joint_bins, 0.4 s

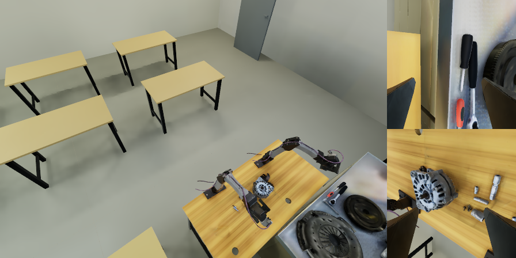R joints 5 98 100 -67 -36 13, 345 -173 252, 30 62 -73, 12 -78 -61, 86. L joints 33 109 93 -24 -24 -66, 429 631 194, 37 73 -58, 80 8 60, 86. Camera 456 -805 1641, -56 33 -76, 50 86 0

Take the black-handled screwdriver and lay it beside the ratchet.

128 128 128 128 128 128 255 128 119 122 126 128 128 255
